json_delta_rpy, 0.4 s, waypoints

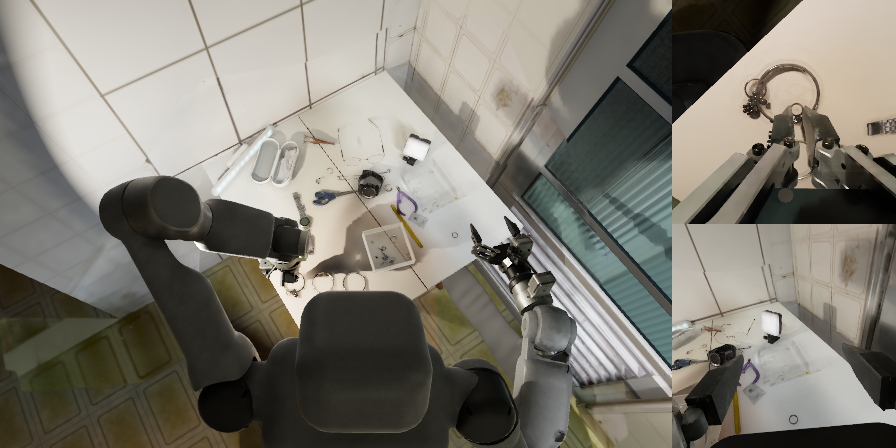R 425 -331 214, 93 26 -25, 27 -96 -2, 88. L 321 160 30, 1 0 -100, 100 -9 1, 11. Camera -39 25 1252, 39 2 -92, 3 -100 -1

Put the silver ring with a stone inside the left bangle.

{"left": {"position": {"x": -5.0, "y": 4.3, "z": -16.4}, "rotation": {"roll": -0.1, "pitch": 0.4, "yaw": -0.2}, "grip": 0.07}}
